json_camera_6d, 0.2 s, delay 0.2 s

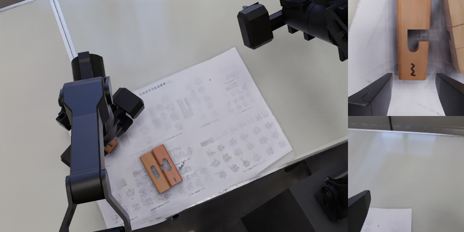R 165 -200 747, -36 -41 84, 88 -45 15, 86. L -135 55 904, 0 35 94, 60 -75 28, 38. Camera 909, 0 -32 -95
{"right": {"position": [0.165, -0.200, 0.747], "rotation": [-0.310, -0.792, -0.526, 0.881, -0.448, 0.155], "gripper": 0.086}, "left": {"position": [-0.135, 0.055, 0.904], "rotation": [-0.801, -0.562, 0.208, 0.599, -0.752, 0.276], "gripper": 0.038}}

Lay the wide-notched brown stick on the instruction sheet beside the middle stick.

{"right": {"position": [0.165, -0.200, 0.747], "rotation": [-0.310, -0.792, -0.526, 0.881, -0.448, 0.155], "gripper": 0.086}, "left": {"position": [-0.135, 0.061, 0.920], "rotation": [-0.802, -0.560, 0.209, 0.598, -0.752, 0.277], "gripper": 0.043}}
